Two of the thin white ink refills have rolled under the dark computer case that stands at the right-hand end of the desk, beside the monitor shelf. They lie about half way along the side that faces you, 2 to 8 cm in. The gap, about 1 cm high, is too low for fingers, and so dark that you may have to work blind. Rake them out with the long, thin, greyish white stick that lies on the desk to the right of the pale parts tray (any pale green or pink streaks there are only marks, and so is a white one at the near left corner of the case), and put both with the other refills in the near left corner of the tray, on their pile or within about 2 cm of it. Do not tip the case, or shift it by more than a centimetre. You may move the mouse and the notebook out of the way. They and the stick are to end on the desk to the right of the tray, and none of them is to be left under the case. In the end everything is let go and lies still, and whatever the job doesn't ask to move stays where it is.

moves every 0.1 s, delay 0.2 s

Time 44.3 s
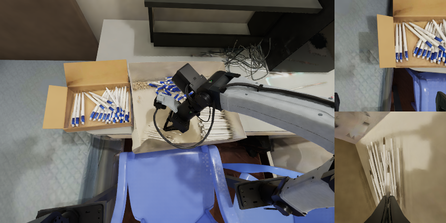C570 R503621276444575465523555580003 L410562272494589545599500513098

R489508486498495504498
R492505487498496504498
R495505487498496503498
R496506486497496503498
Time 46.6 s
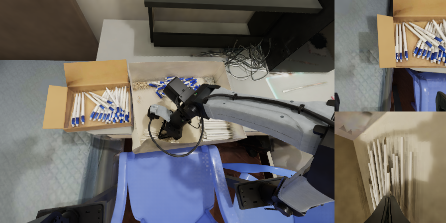C570 R499629270445573459516558580003 L410562272494589545599500513098

R500496500
R500496500
R500496500
R500496500
R500496500
R499496500
R500496500
R499496500
R499496500
R499495501
R499495501
R499495501501500501514
R499495501500500501512
R499495501501500501508
R499495501
R499496501
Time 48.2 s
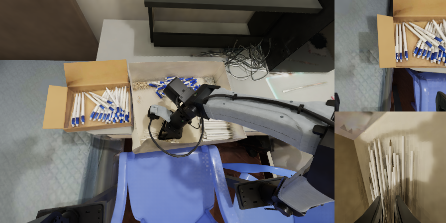C570 R499629270445572458516558580014 L410562272494589545599500513098

R499496501
R510484508500504499500
R520472515500507497500
R529460518499508496500
R534453521499508496500
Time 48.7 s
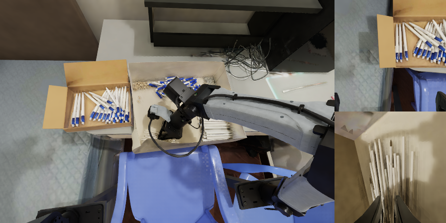C570 R500628270445572459517558579014 L410562272494589545599500513098

R533450522499505497533
R531449521500502498533
R527449521501500499540
R525449519501499500534
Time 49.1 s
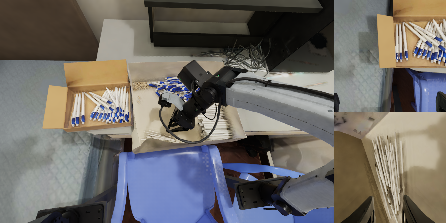C570 R509614279443573462524559577046 L410562272494589545599500513098

R518453516503498501540
R512459513504498502524
R508474505502498500510
R507486500
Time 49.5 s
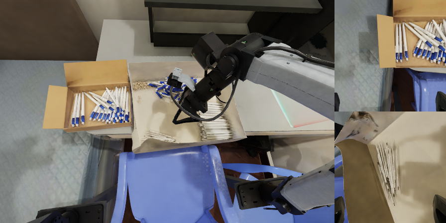C570 R513600286441573466522556580096 L410562272494589545599500513098

R506494498
R505496500
R504496501
R504496502
